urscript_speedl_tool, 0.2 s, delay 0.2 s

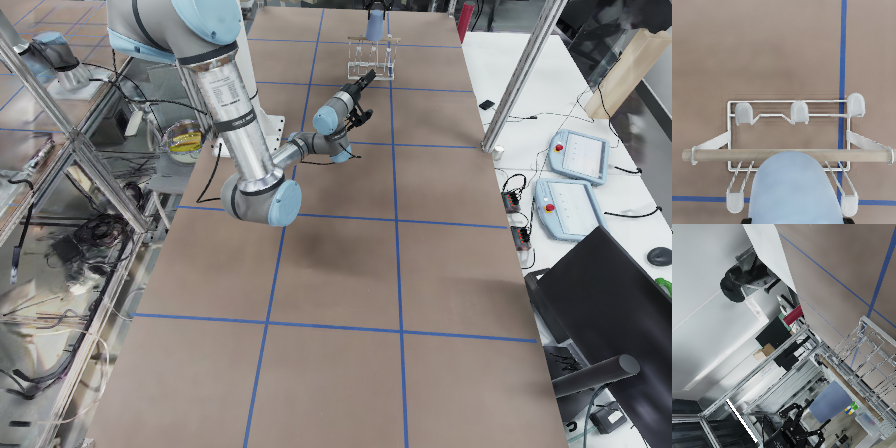R 108 727 1137, 46 8 89, -60 76 24, 88. L 180 737 1615, -1 100 -1, 100 1 -4, 61. Camera 1018, 0 82 57, 100 0 0

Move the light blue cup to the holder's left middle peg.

speedl(in_tool([0.000, 0.000, 0.000, 0.00, 0.00, 0.00]), a=5) # right
rq_move(0) # right
speedl(in_tool([0.082, 0.008, -0.001, 0.02, 0.00, 0.00]), a=5) # left
rq_move(194) # left
